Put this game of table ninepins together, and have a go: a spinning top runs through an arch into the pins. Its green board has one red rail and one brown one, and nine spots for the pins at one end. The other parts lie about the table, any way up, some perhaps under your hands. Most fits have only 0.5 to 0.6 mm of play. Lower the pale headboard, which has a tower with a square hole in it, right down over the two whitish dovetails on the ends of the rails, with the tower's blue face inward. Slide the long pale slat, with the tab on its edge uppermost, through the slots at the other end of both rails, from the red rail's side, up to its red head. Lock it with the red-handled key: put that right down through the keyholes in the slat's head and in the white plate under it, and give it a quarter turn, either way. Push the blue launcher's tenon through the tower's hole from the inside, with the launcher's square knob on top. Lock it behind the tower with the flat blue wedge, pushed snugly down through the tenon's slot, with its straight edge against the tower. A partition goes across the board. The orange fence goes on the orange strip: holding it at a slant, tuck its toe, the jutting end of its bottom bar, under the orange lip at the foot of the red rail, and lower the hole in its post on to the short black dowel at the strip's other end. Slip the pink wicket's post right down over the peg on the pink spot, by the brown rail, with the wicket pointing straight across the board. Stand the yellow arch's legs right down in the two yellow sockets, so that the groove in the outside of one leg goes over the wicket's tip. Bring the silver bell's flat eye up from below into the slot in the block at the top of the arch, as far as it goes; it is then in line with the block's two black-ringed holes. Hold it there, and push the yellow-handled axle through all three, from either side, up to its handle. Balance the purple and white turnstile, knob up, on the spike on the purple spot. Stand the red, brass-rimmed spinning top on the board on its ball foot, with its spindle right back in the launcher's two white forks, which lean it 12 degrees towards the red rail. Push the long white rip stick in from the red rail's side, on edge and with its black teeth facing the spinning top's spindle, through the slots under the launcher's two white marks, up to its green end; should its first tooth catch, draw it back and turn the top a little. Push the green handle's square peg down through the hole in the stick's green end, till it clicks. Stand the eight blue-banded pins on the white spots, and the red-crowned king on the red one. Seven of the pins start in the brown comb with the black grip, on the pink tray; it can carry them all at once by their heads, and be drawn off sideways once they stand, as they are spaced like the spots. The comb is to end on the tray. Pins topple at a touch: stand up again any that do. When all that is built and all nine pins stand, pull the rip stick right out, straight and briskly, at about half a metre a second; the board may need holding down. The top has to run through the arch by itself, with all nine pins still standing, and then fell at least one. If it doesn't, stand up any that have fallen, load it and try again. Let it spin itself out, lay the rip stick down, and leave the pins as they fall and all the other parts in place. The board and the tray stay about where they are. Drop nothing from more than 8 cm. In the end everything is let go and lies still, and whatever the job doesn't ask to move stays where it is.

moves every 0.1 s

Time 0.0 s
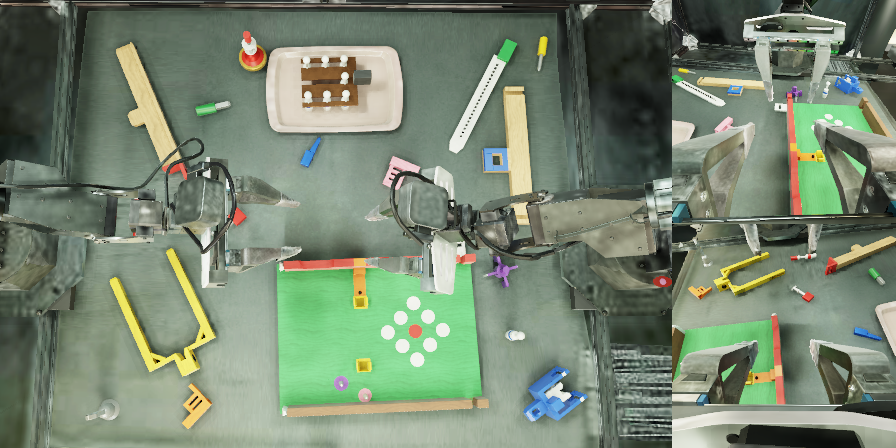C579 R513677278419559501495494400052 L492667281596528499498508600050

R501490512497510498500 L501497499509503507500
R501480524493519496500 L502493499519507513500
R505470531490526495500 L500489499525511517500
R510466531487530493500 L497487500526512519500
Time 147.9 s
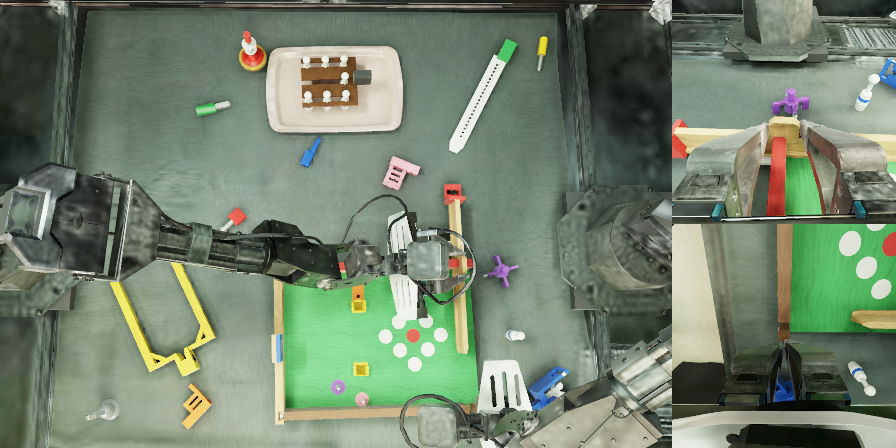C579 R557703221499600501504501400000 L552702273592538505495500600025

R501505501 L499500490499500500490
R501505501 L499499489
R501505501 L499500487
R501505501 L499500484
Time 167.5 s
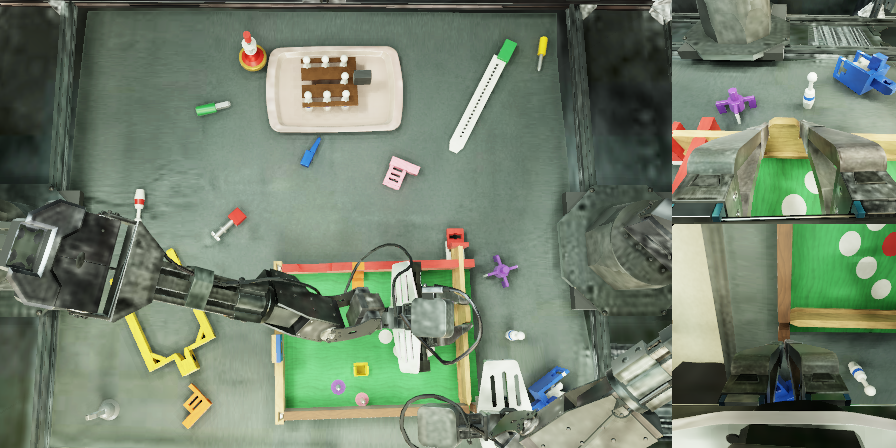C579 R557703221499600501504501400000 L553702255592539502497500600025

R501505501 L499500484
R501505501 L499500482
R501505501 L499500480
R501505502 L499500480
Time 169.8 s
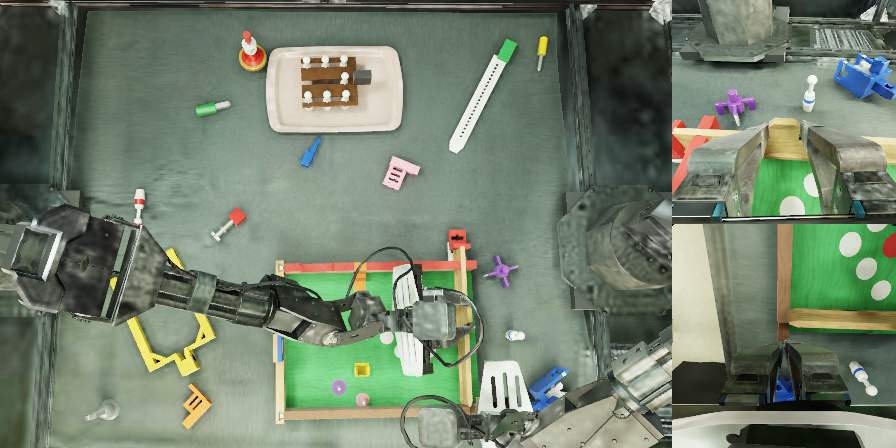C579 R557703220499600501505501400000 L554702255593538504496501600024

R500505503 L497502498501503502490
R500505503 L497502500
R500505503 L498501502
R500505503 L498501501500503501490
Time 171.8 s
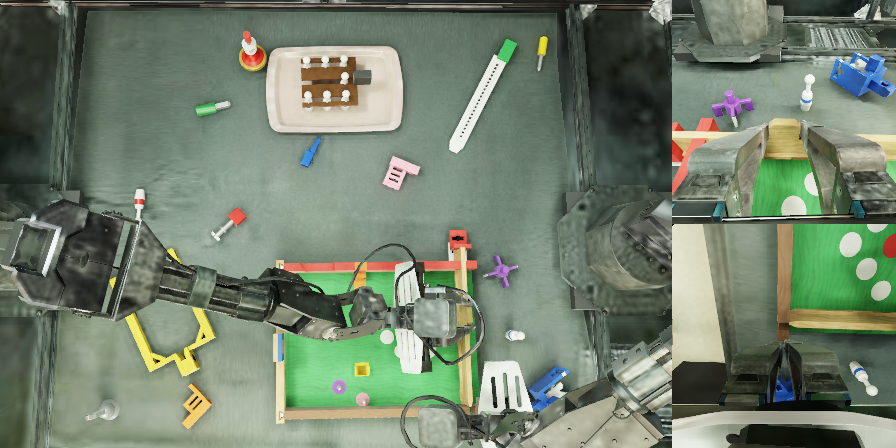C579 R557703220499600501505501400000 L554702255592538500499501600024

R500505503
R500505503
R500505503 L499500498
R500505503 L500500495500501500490
R500505503 L501499493
R500505503 L501500494
R500505503 L500500494
R500505503 L500499494
R500505503 L500501495
R500505503 L500501495
R500505503 L500501495
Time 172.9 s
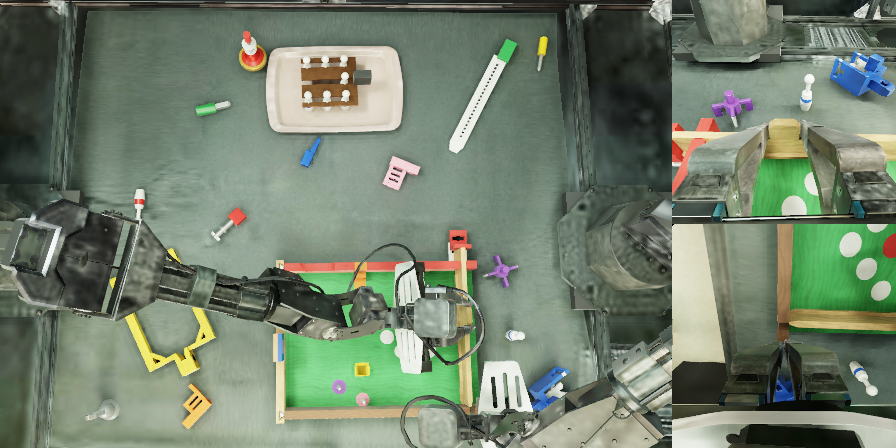C579 R557703220499600501505501400000 L554702255592539500499501600024

R500505503 L500501495
R500505503 L500501495
R500505503 L500501495
R500505503 L500500495
R500505503 L500501495
R500505503 L500501495
R500505503 L501500496
R500505503 L501500496
R500505503 L500500496
R500505503 L500500496
R500505503 L500500497
R500505503 L500501497
R500505503
R500505503
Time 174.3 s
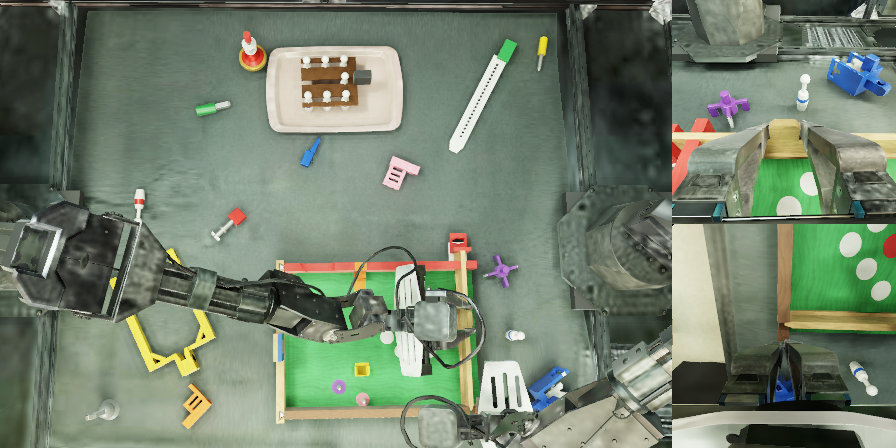C579 R557703220499600501505501400000 L554702253592538500500501600024

R500505503
R500505503
R500505503 L499501498500499500490
R500505503 L499501495
R500505503 L498500493500498500490
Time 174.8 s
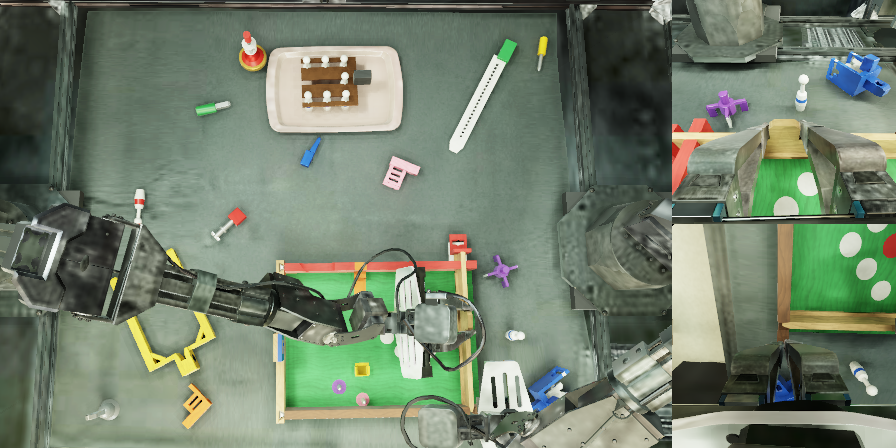C579 R557703220499600501505501400000 L554702253592538501499501600024

R500505503 L498501494
R500505503 L498501493
R500505503 L498501493500498500490
R500505503 L498501491
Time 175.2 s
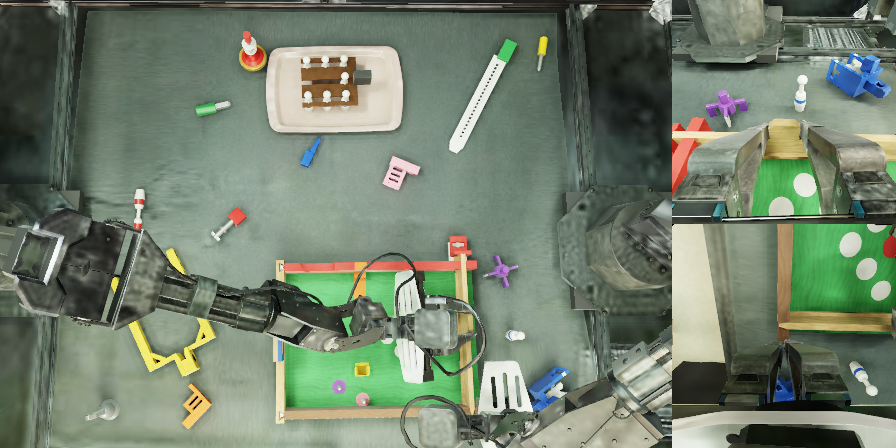C579 R557703220499600501505501400000 L554702252592538503497500600024

R500505503 L498500492
R500505503 L498500492
R500505503 L499500493
R500505503 L498501491
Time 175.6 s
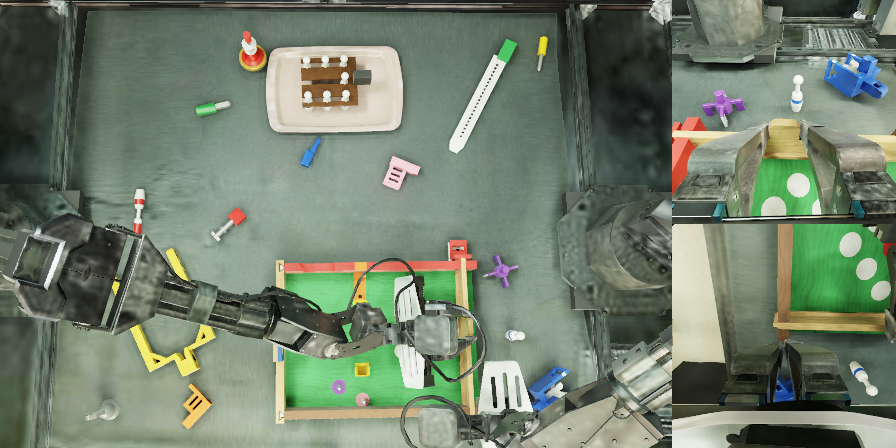C579 R557703220499600501505501400000 L554702251592538504496500600024

R500505503 L498500492
R500505503 L498501493
R500505503 L499501493
R500505503 L499501494
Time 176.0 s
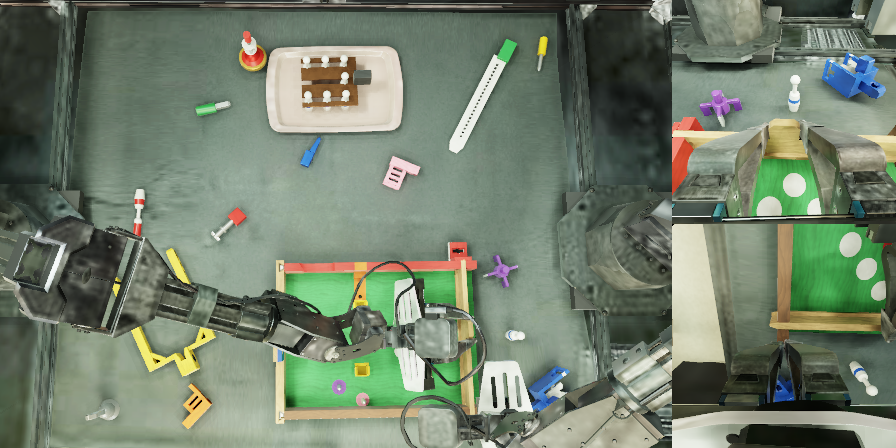C579 R557703220499600501505501400000 L554702250592538504496500600024

R500505503 L500500495
R500505503 L499500495
R500505503 L499500495
R500505503 L499500495
R500505503 L499500495
R500505503 L499500495
R500505503 L499500495
R500505503 L499500495
R500505503 L499500495
R500505503 L499500496
R500505503 L498499497
R500505503 L498499497
R500505503 L498498498
R500505503 L498498498500501500522
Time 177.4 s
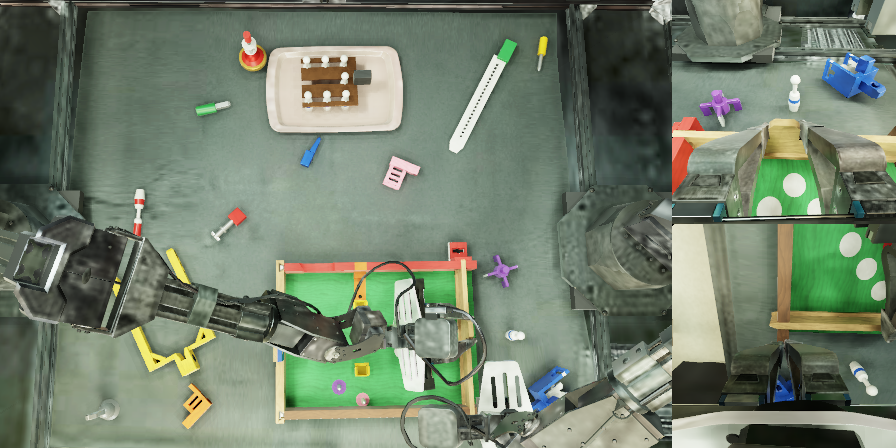C579 R557703220499600501505501400000 L554702250592538504496500600025

R500505503 L498499498500501500522
R500505503 L498499498500500500518
R500505503 L499500505
R500505503 L499500507
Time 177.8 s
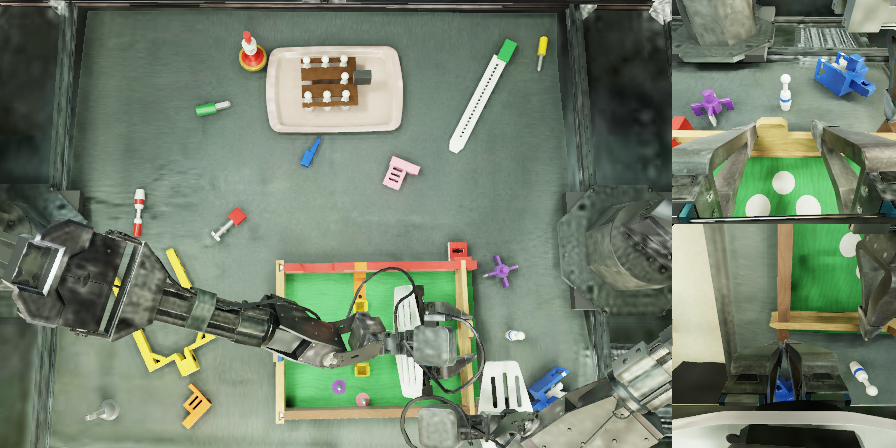C579 R557703220499600501505501400000 L554702247593538502498500600046

R500505503 L500499506
R500505503 L500499506
R500505503 L500498506
R500505503 L501498506
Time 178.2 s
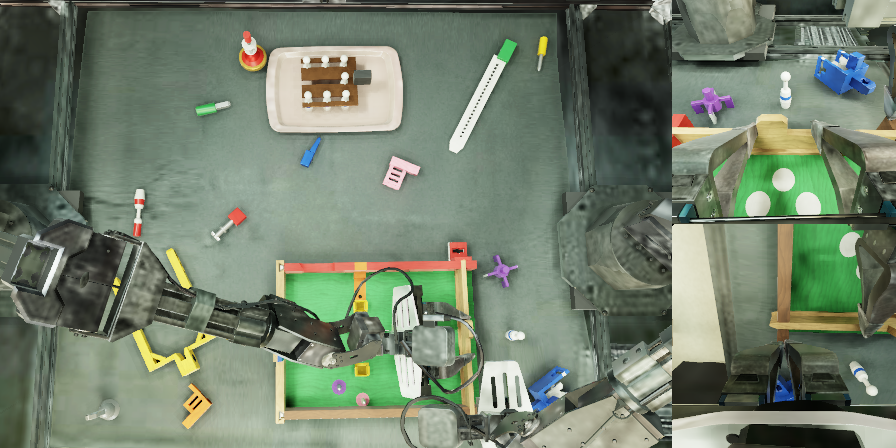C579 R557703220499600501505501400000 L553703247592538502498500600046

R500505503 L501498505
R500505503 L501498505
R500505503 L502498505
R500505503 L501499505
R500505503 L501499504
R500505503 L502498505
R500505503 L502498504
R500505503 L501499504
R500505503 L501499504
R500505503 L501499504
R500505503 L501499503
R500505503 L501499503
R500505503 L501499502
R500505503 L501499502
R500505503 L501499502
R500505503 L500501502
R500505503 L500501502
R500505503 L501500502
R500505503 L501500502
R500505503 L500501502
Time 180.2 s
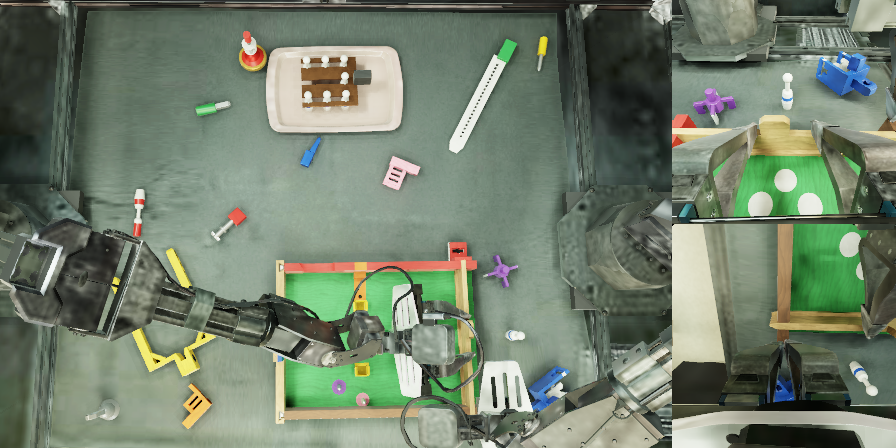C579 R557703220499600501505501400000 L553702248592538503497500600046

R500505503
R500505503
R500505503
R500505503 L489488500
R500505503 L478476500
R500505503 L475459495502507501500
